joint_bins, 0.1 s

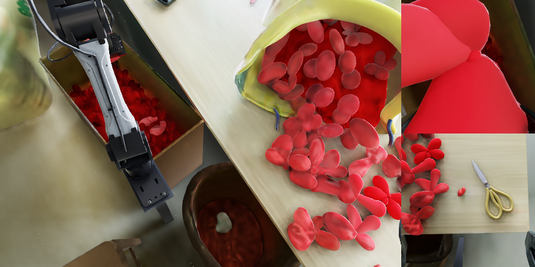R joints -12 76 98 -84 -6 -11, 273 -270 313, 47 1 -88, 1 -100 0, 98. L joints 79 130 72 -11 -2 -1, 81 678 -75, 4 35 -94, 99 -16 -2, 74. Camera 6 -60 753, 22 36 -91, 86 -51 0

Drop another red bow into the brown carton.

128 128 128 128 128 128 255 129 143 135 136 129 129 180
